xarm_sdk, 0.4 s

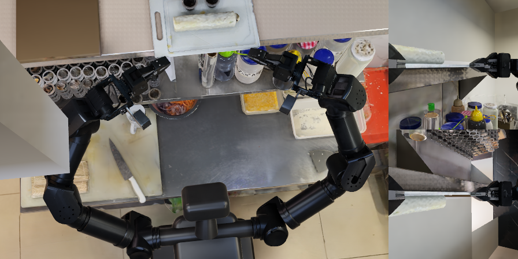R 465 -178 796, 50 87 1, 0 -1 100, 0. L 463 82 797, 50 -87 1, 1 0 -100, 0. Camera -97 50 2076, 27 -3 -96, -10 -99 0
right.set_servo_cartesian([465.2, -177.5, 796.2, 89.6, -0.3, 150.2])
right.set_gripper_position(0)
left.set_servo_cartesian([463.3, 81.9, 797.0, -89.7, 0.3, -150.2])
left.set_gripper_position(0)

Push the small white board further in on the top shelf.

right.set_servo_cartesian([481.6, -177.7, 794.2, 89.9, -0.5, 150.0])
left.set_servo_cartesian([479.1, 83.4, 795.1, -89.8, 0.2, -149.8])
